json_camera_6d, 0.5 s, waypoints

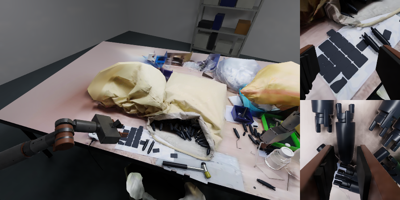R 651 255 809, -14 76 64, 95 -9 31, 20. L -139 157 734, 62 24 75, 53 58 -62, 54. Base. Camera 751, 1 -74 -67
{"right": {"position": [0.651, 0.255, 0.809], "rotation": [-0.298, -0.645, 0.704, 0.945, -0.094, 0.313], "gripper": 0.020}, "left": {"position": [-0.139, 0.157, 0.734], "rotation": [0.578, -0.782, -0.232, 0.528, 0.575, -0.624], "gripper": 0.054}, "base": [0.000, 0.000, 0.000]}

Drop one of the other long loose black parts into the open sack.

{"right": {"position": [0.649, 0.258, 0.815], "rotation": [-0.293, -0.644, 0.707, 0.946, -0.086, 0.314], "gripper": 0.000}, "left": {"position": [-0.140, 0.156, 0.735], "rotation": [0.578, -0.782, -0.232, 0.529, 0.576, -0.623], "gripper": 0.054}, "base": [0.000, 0.000, 0.001]}
